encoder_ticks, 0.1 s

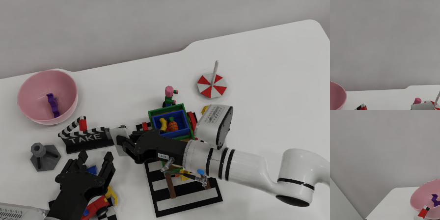R joints 24 108 -145 -73 24 -14 41, 382 85 186, 53 82 -22, 66 -56 -50, 4. L joints 23 -91 130 115 27 -3 -66, 338 140 224, 81 -47 -34, -40 -88 26, 46. Camera 111 68 804, 45 -11 -89, -25 -97 0
2317,3281,401,1223,2323,1887,2519,4,2306,1007,3523,3354,2357,2016,1292,46

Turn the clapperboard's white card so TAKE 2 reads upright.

2328,3277,398,1216,2373,1908,2583,0,2306,1008,3523,3354,2356,2016,1291,47
